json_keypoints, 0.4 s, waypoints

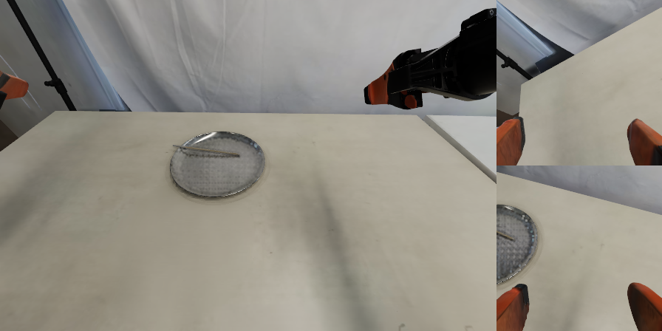R 327 -209 284, 76 21 -62, 30 -95 5, 75. L 320 324 303, 83 17 -52, -16 -84 -53, 71. Camera 67 -8 392, 71 0 -71, 1 -100 1
{"right": {"points": [236.6, -233.5, 358.5, 313.1, -163.4, 281.8, 341.6, -254.0, 286.3]}, "left": {"points": [220.1, 303.2, 366.0, 313.1, 286.0, 279.2, 327.2, 362.3, 327.1]}}

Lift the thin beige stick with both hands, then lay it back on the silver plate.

{"right": {"points": [314.8, -192.9, 351.4, 367.5, -119.8, 261.0, 412.8, -193.4, 269.6]}, "left": {"points": [295.1, 290.7, 355.0, 362.4, 273.3, 248.7, 398.3, 333.3, 294.2]}}
